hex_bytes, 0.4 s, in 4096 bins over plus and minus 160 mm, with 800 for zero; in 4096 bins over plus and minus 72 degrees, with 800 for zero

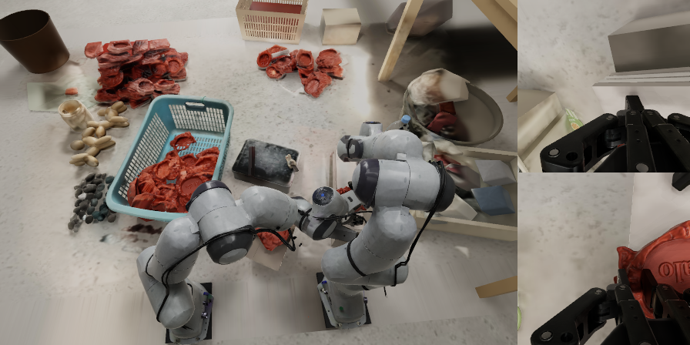R 419 1116 545, 3 84 -55, -100 7 5, 19. L 357 1110 436, 51 86 5, -81 46 36, 0. Camera 1248, -2 85 53, 100 3 0

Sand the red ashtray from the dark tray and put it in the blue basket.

80F80682F800800800FEC800800800800800800FF8
